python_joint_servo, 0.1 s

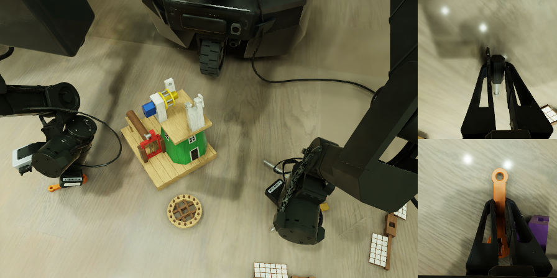R joints 24 118 -58 -63 -49 51, 292 -243 13, 29 -41 -87, -82 -57 -1, 10. L joints -12 109 -54 -39 10 -148, 253 263 12, 1 -1 -100, 58 82 0, 13. Camera 516 163 642, -56 -14 -82, -25 97 0
right.servo_j([0.418, 2.066, -1.008, -1.107, -0.847, 0.885])
right.gripper.move(0.010)
left.servo_j([-0.204, 1.909, -0.939, -0.675, 0.174, -2.589])
left.gripper.move(0.013)

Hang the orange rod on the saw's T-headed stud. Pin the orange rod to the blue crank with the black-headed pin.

right.servo_j([0.412, 2.062, -1.014, -1.099, -0.842, 0.881])
right.gripper.move(0.000)
left.servo_j([-0.208, 1.897, -0.923, -0.679, 0.188, -2.591])
left.gripper.move(0.000)
